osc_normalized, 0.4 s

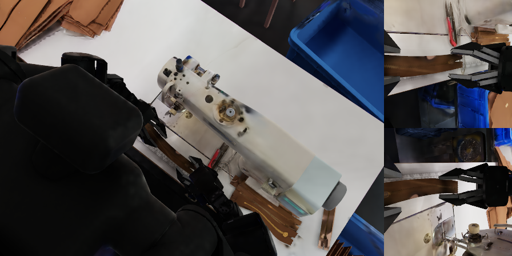R 172 -103 63, 19 82 -54, 98 -21 4, 39. L 185 16 59, -9 -69 -72, -99 13 0, 31. Camera 49 -217 1093, 21 16 -97, 62 -79 0

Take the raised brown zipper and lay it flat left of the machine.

[-0.008, -0.331, 0.025, -0.032, 0.014, 0.031, 0.15, 0.013, 0.483, 0.002, -0.005, 0.012, 0.192, 0.68]
